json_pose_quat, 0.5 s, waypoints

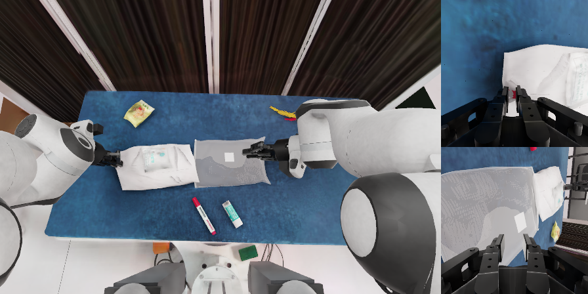R 477 -128 67, 13 81 -57, 8 57 82, 26. L 453 345 44, 3 -26 -96, 10 -96 26, 9. Camera 193 -12 860, 36 -2 -93, -1 -100 1
{"right": {"position": [0.477, -0.128, 0.067], "rotation": [0.040, 0.065, 0.884, 0.461], "gripper": 0.026}, "left": {"position": [0.453, 0.345, 0.044], "rotation": [0.133, 0.990, 0.049, 0.006], "gripper": 0.009}}

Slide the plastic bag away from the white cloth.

{"right": {"position": [0.476, -0.137, 0.053], "rotation": [0.031, 0.059, 0.885, 0.461]}, "left": {"position": [0.453, 0.345, 0.043], "rotation": [0.133, 0.990, 0.050, 0.006], "gripper": 0.000}}
